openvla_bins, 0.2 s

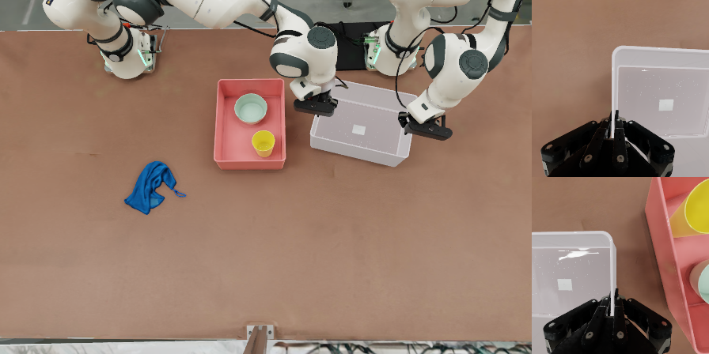R 181 -226 1119, 12 35 93, -96 -21 20, 7. L 480 -155 1072, -1 31 95, -96 -25 7, 7. Camera 1081, -2 -32 -95

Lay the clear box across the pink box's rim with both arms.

118 121 105 129 124 128 0 118 120 109 129 124 128 0
